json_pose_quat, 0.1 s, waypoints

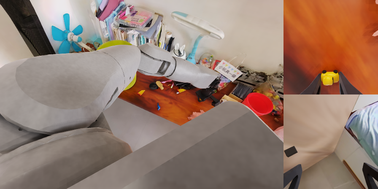R 601 -285 -113, 80 -6 -60, 2 -99 13, 89. L 634 306 17, 1 -5 -100, -100 -4 0, 25. Base. Head 63 59. Camera 77 82 857, 23 46 -86, 89 -46 -1
{"right": {"position": [0.601, -0.285, -0.113], "rotation": [0.051, 0.892, 0.039, 0.446], "gripper": 0.089}, "left": {"position": [0.634, 0.306, 0.017], "rotation": [0.016, 0.722, -0.692, 0.020], "gripper": 0.025}, "base": [0.000, 0.000, 0.000], "head": [1.092, 1.030]}

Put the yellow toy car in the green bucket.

{"right": {"position": [0.602, -0.286, -0.114], "rotation": [0.051, 0.893, 0.039, 0.446]}, "left": {"position": [0.626, 0.310, 0.022], "rotation": [0.014, 0.723, -0.691, 0.020], "gripper": 0.019}}
